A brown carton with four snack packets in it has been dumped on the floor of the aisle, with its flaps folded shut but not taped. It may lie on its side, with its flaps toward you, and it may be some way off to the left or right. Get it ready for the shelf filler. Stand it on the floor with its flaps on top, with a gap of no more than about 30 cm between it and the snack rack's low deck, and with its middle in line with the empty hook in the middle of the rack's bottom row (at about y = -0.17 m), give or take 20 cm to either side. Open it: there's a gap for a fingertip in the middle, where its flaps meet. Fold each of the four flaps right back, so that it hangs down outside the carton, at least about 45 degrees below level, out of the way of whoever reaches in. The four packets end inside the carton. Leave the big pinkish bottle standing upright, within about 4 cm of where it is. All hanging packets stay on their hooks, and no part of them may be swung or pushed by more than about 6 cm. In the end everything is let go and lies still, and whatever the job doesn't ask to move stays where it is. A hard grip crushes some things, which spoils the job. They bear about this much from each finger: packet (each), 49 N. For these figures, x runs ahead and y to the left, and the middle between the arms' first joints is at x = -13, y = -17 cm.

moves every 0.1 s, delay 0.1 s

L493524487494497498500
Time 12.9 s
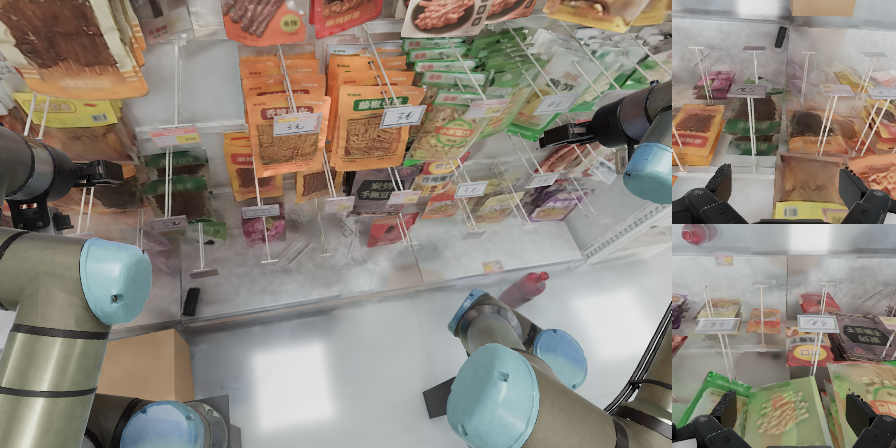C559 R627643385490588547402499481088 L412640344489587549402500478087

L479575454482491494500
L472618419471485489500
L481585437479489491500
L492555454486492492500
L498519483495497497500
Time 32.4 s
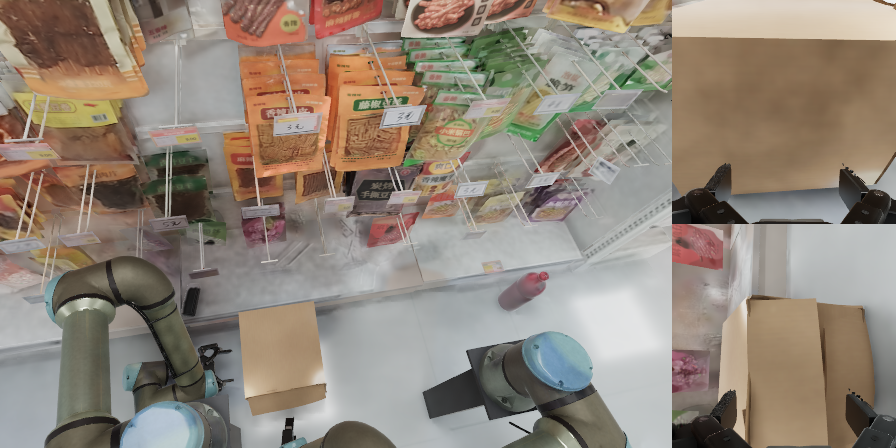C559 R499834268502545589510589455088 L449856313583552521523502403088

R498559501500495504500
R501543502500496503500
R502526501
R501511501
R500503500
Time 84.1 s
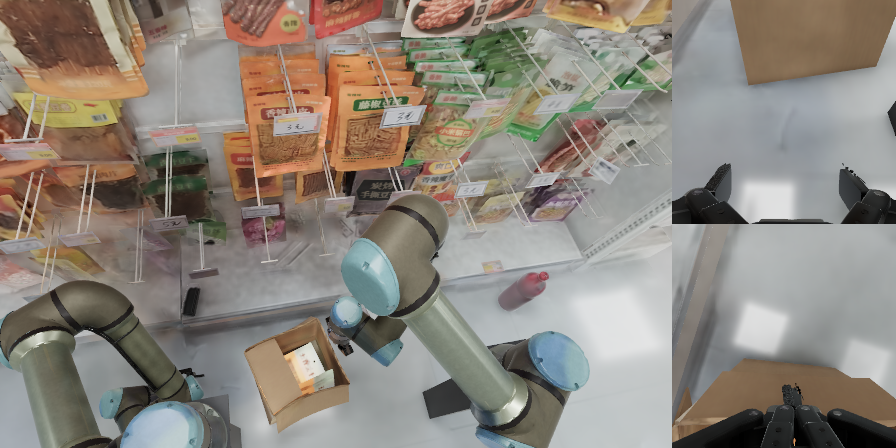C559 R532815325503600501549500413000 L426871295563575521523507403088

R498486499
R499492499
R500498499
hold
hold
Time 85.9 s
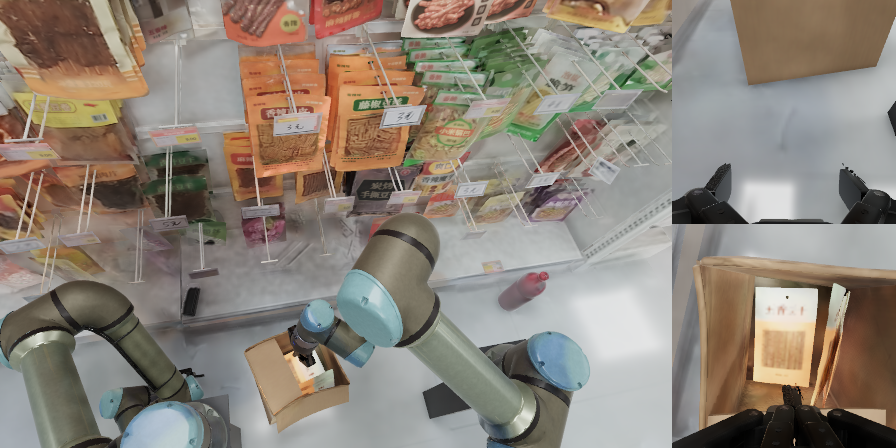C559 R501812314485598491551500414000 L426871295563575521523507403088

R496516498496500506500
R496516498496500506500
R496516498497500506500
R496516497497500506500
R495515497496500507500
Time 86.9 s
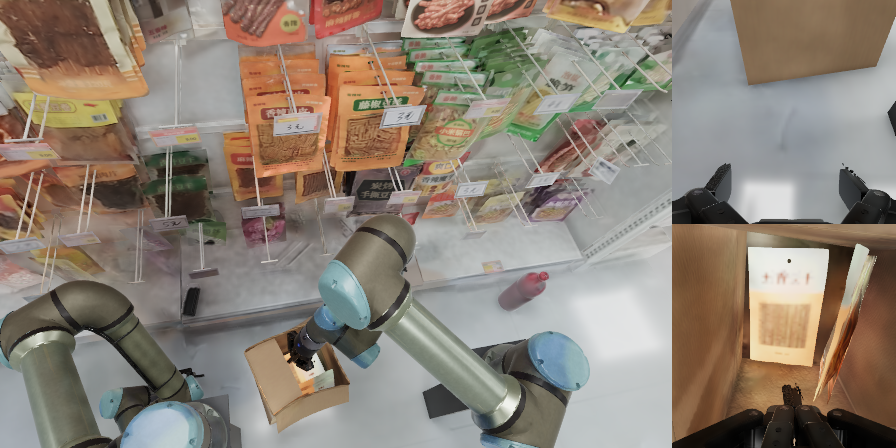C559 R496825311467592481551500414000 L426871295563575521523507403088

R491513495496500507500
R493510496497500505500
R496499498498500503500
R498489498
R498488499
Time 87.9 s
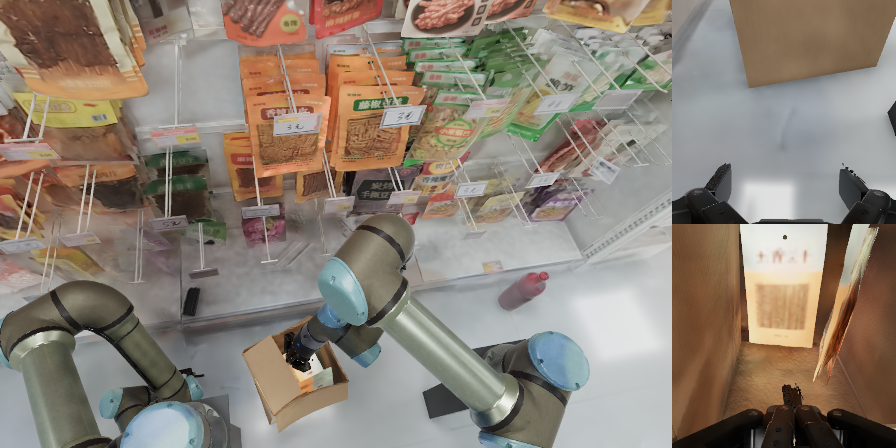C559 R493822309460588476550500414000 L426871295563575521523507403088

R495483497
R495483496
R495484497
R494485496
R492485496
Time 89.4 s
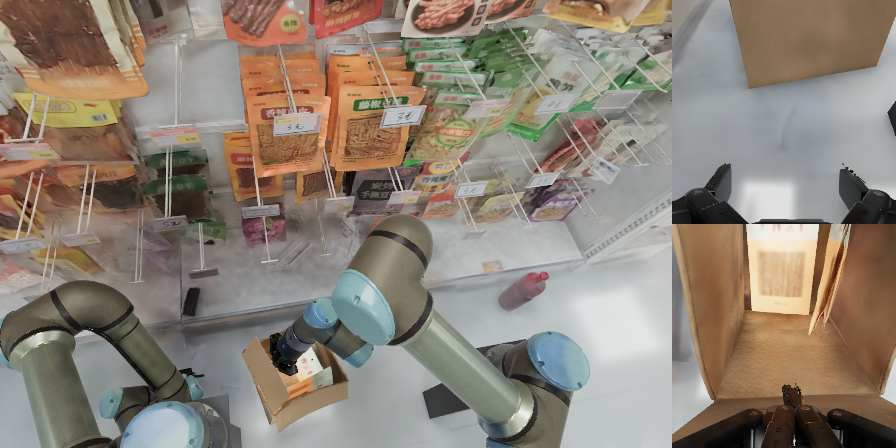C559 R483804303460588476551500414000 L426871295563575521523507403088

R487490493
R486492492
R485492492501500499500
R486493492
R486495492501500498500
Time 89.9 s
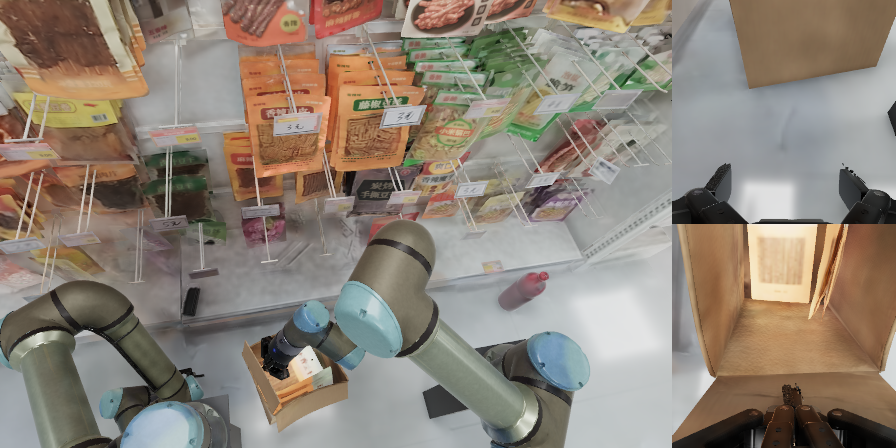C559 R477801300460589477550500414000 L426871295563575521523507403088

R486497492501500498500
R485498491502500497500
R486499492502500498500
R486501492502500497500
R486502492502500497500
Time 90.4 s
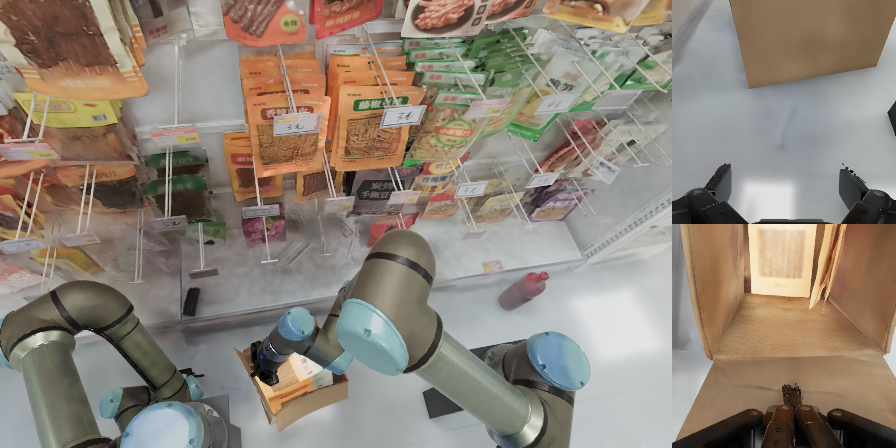C559 R471800297464591479550500414000 L426871295563575521523507403088

R486505491502500496500
R488505491502500497500
R489508492502500496500
R491510493502500496500
R491512493502500496500
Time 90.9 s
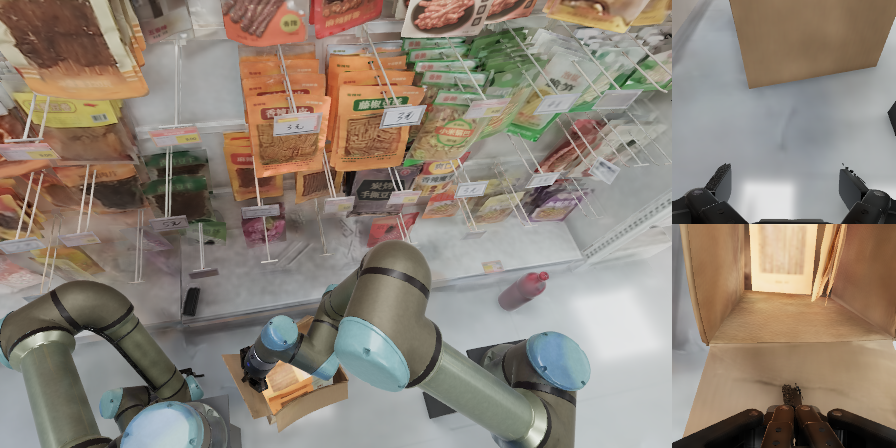C559 R466803294469593482550500414000 L426871295563575521523507403088

R492511494502500497500
R492512494502500496500
R493513495502500496500
R493515494503500496500
R494514494503500496500
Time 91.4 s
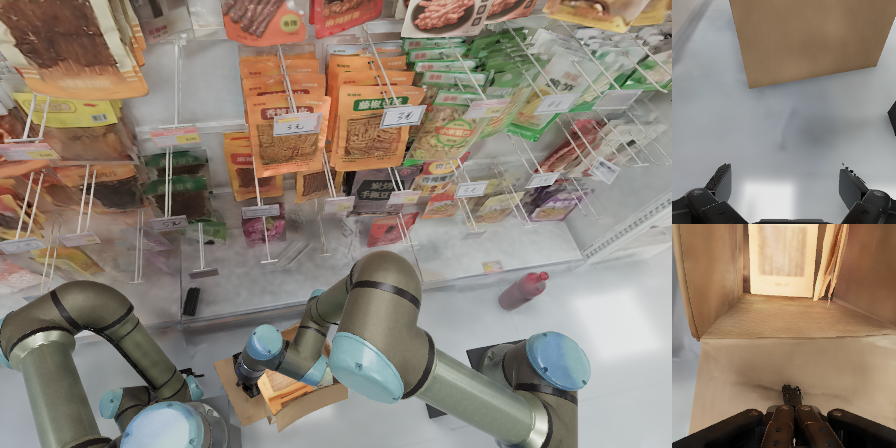C559 R462808292474595485550500414000 L426871295563575521523507403088

R495515495503500495500
R497516497502500495500
R498517497502500495500
R498515497502500496500
R499515498503500495500
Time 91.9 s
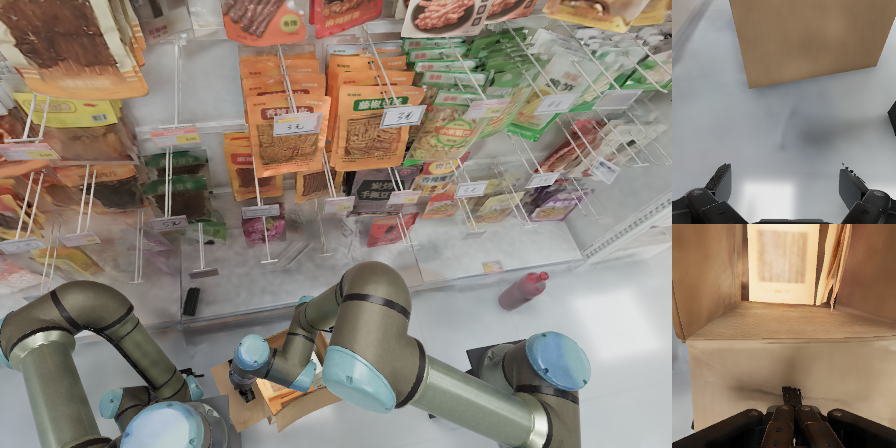C559 R460815290481598489550500414000 L426871295563575521523507403088

R501516499503500495500
R502517500503500494500
R503516500503500495500
R505515501503500494500
R508515502504500494500
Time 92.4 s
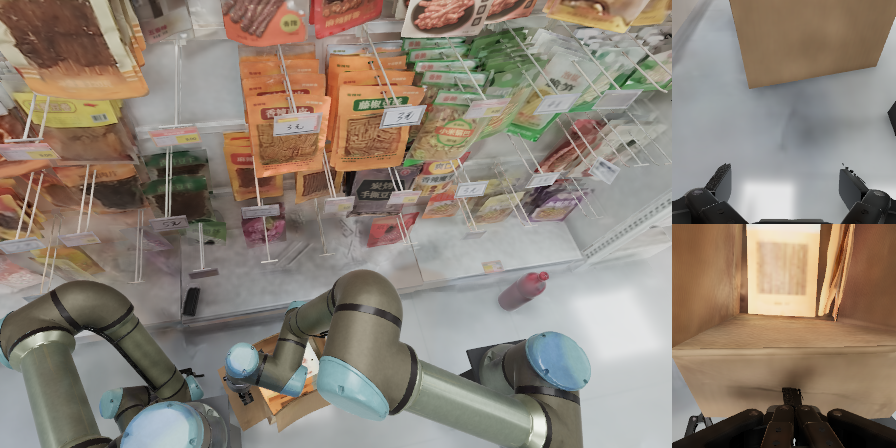C559 R460822291489599493550500414000 L426871295563575521523507403088

R509514504504500493500
R508513504504500494500
R509511504503500494500
R511510505504500493500
R513510506504500493500
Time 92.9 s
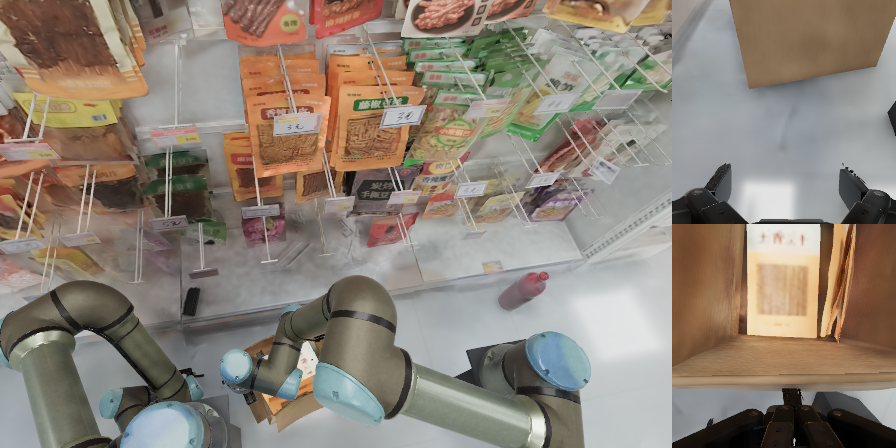C559 R464828293499600499550500413000 L426871295563575521523507403088

R510508504504500494500
R505499502501500498500
R500489501
R498483501498500502500
R496481503
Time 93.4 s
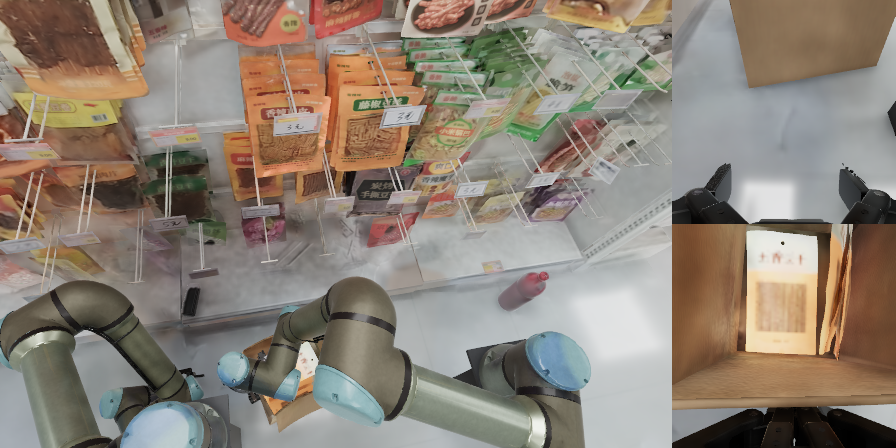C559 R467828294504600502550500414000 L426871295563575521523507403088

R496485502499500503500
R497485503499500503540
R498484503498500503540
R498481504498500503540
R498482504499500503540
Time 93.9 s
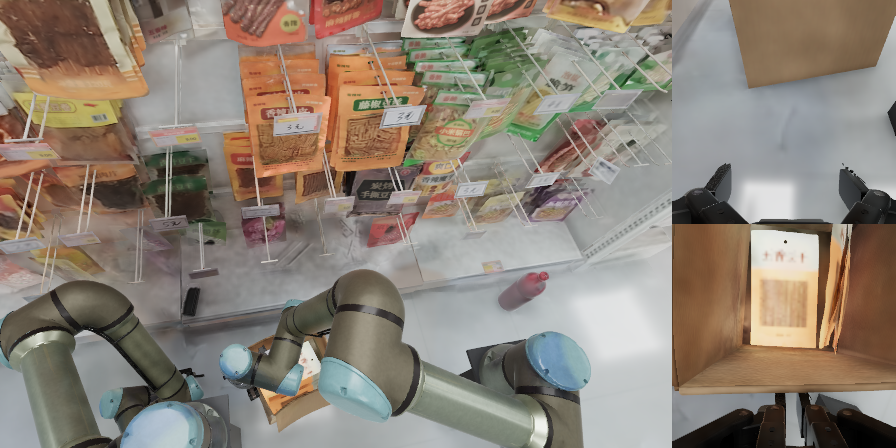C559 R466821296500600500550500413018 L426871295563575521523507403088

R498482504499500503540
R498482504498500503540
R498485504498500503540
R499491502499500502529
R499496501500500501517
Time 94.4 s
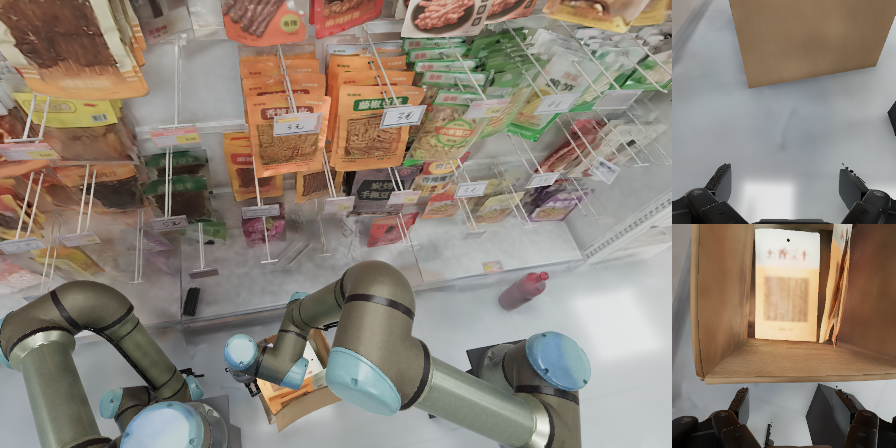C559 R466815297496600497550500413076 L426871295563575521523507403088

R499498500500500500506
R499498500
R499498500
R499498500
R499498500
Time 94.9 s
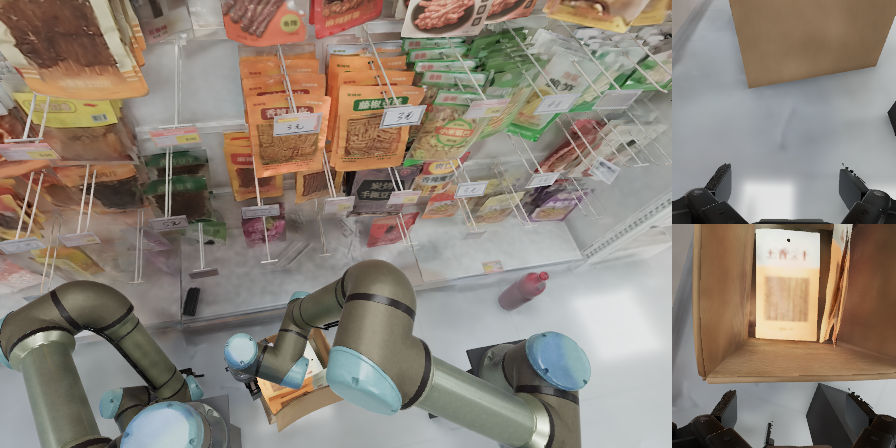C559 R466814297496600497550500413087 L426871295563575521523507403088

hold
hold
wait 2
R506490505
R522466517501502499500
R544438529502504498500
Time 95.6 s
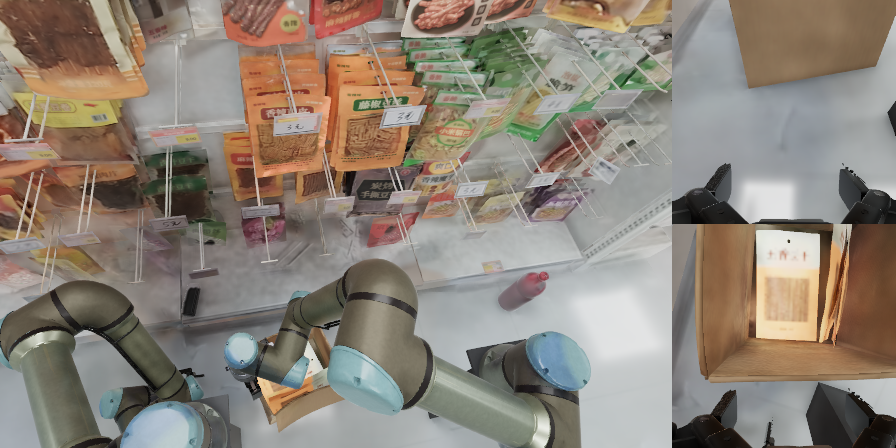C559 R467812298496600497550500413087 L426871295563575521523507403088

R562423534502506497500
R565430528502505497500
R550452519501504497500
R525478508
R507495503
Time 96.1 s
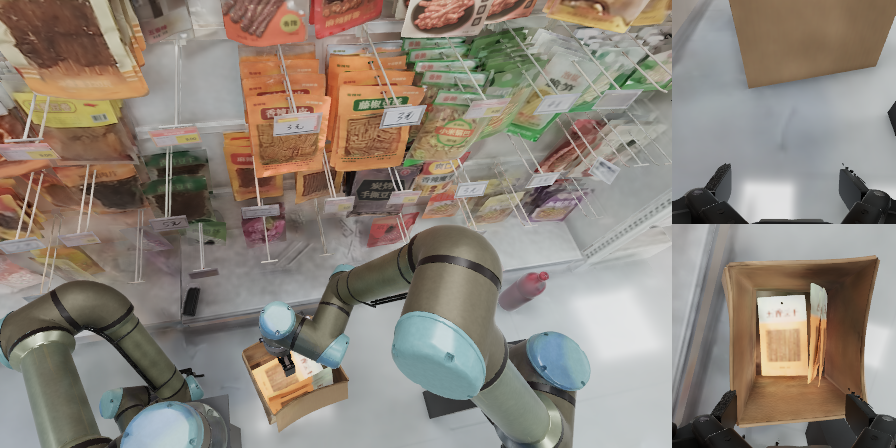C559 R490784310500600500544500410087 L426871295563575521523507403088

hold
hold
hold
hold
hold
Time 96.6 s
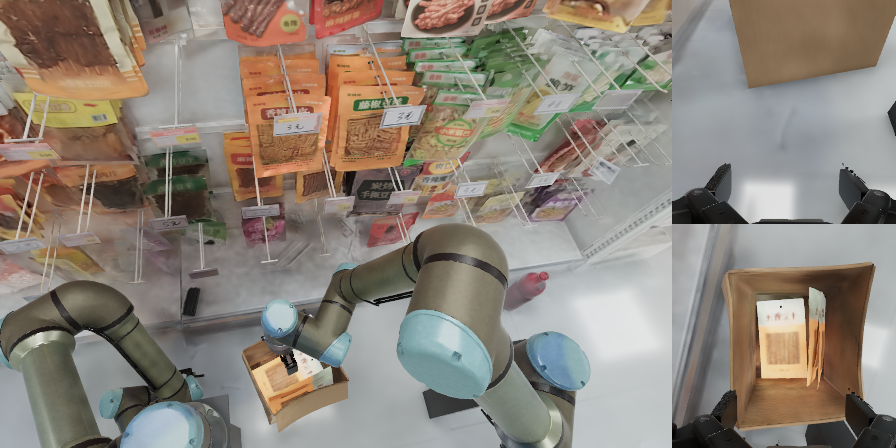C559 R491784310500600500543500410087 L426871295563575521523507403088

hold
hold
hold
hold
hold
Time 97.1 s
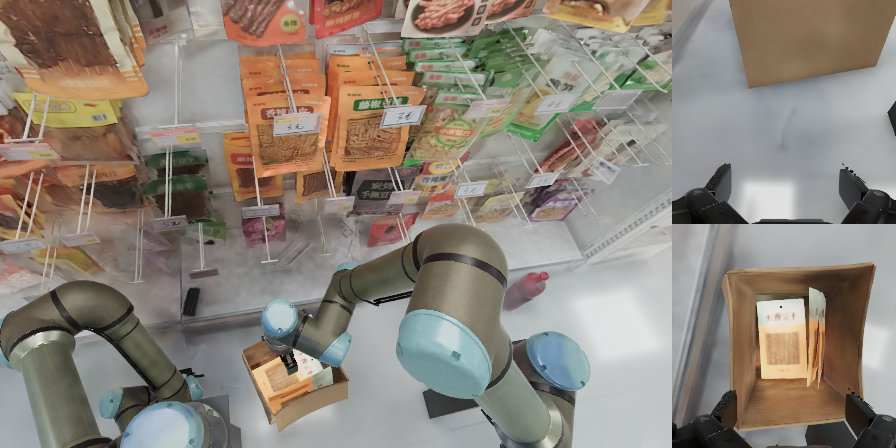C559 R491784310500600500543500410087 L426871295563575521523507403088

hold
hold
hold
hold
hold
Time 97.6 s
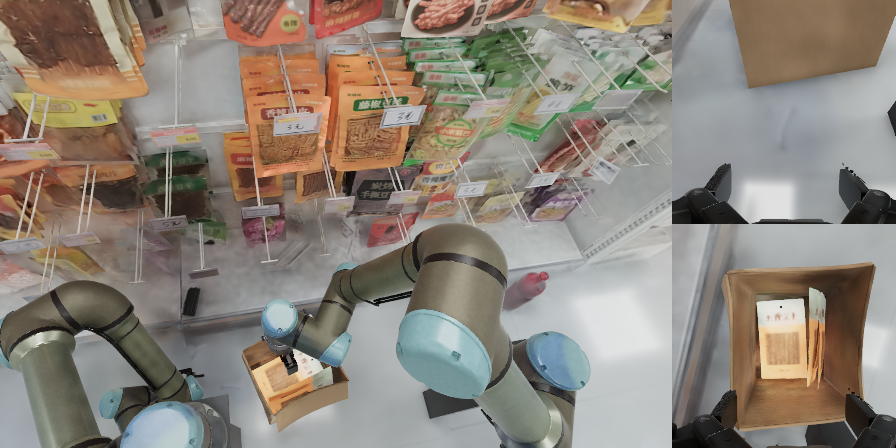C559 R491784310500600500543500410087 L426871295563575521523507403088

done
